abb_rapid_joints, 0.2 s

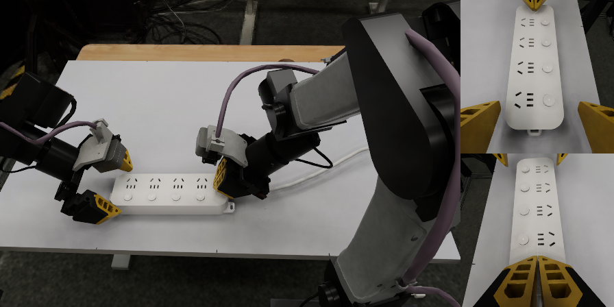R joints 17 91 38 -24 -43 -69, 220 -121 61, -5 71 -71, 100 4 -3, 0. L joints -34 92 36 -5 37 45, 210 52 61, 0 -71 -70, -100 -1 2, 87. Camera -135 -168 588, 63 5 -78, 4 -100 -3
T_ROB_R: MoveAbsJ [17.5,91.3,38.2,-23.9,-43.0,-69.2], vmax, fine, tool0;
T_ROB_R: g_MoveTo 0.0;
T_ROB_L: MoveAbsJ [-33.9,91.7,35.9,-5.0,37.1,44.9], vmax, fine, tool0;
T_ROB_L: g_MoveTo 87.3;

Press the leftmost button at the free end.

T_ROB_R: MoveAbsJ [16.9,93.9,37.3,-25.0,-38.1,-70.0], vmax, fine, tool0;
T_ROB_L: MoveAbsJ [-35.0,85.5,40.8,-12.0,35.8,44.3], vmax, fine, tool0;
T_ROB_L: g_MoveTo 88.1;
